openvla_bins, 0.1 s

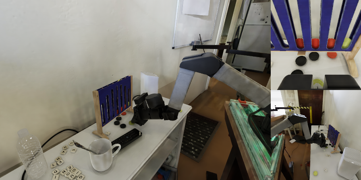R -13 175 798, -78 13 62, 55 -35 76, 0. Camera 504, 0 -91 -41

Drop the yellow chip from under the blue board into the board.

137 130 123 123 131 121 0
